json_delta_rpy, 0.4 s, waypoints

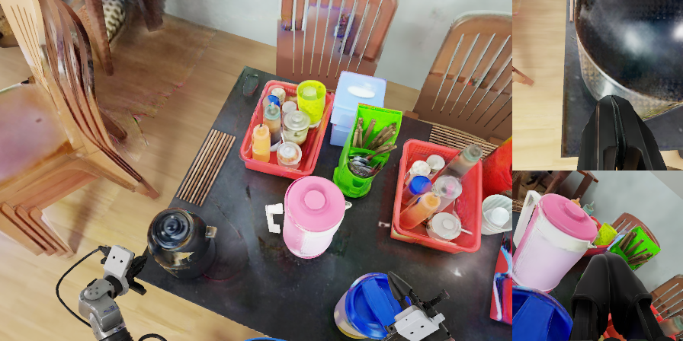R 208 -230 328, 87 48 -11, 45 -68 58, 0. L 276 305 130, 70 -37 -61, -42 -91 6, 0. Camera 59 16 1079, 44 2 -90, 3 -100 -1

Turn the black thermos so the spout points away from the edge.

{"right": {"position": {"x": -1.7, "y": 60.0, "z": -10.0}, "rotation": {"roll": -9.7, "pitch": -14.5, "yaw": 10.2}}, "left": {"position": {"x": 19.7, "y": 10.5, "z": 0.0}, "rotation": {"roll": -0.2, "pitch": -0.2, "yaw": -0.3}}}
